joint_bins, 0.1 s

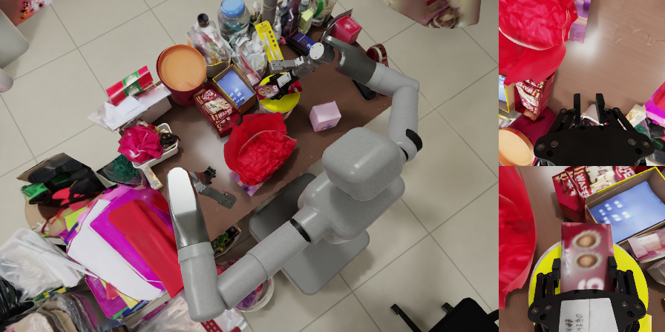R joints 52 52 -49 -94 33 44 51, 494 -129 207, 29 64 -71, 92 -40 0, 58. L joints 6 109 -10 -112 -14 -50 -65, 329 289 290, 10 -32 -94, -28 90 -34, 19. Camera 8 364 1467, 22 -17 -96, -62 -78 0

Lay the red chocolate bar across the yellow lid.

127 128 128 128 128 127 127 63 128 128 128 128 128 128 128 68
